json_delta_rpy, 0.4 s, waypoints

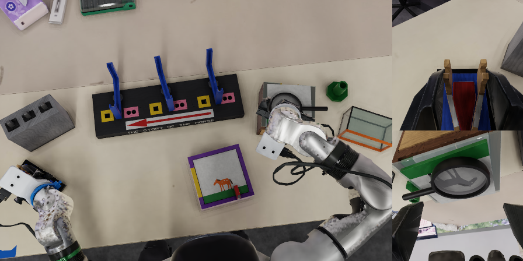R 333 -211 136, 46 -28 -84, 53 85 1, 80. L 265 407 55, 54 68 -50, 79 -62 1, 38. Camera 70 17 958, 28 -3 -96, -11 -99 0

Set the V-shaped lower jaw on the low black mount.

{"right": {"position": {"x": -0.5, "y": -0.4, "z": -1.2}, "rotation": {"roll": 1.1, "pitch": 0.6, "yaw": 0.3}, "grip": 0.99}, "left": {"position": {"x": -1.9, "y": 1.3, "z": 0.0}, "rotation": {"roll": 0.5, "pitch": 0.5, "yaw": -0.4}, "grip": 0.00}}
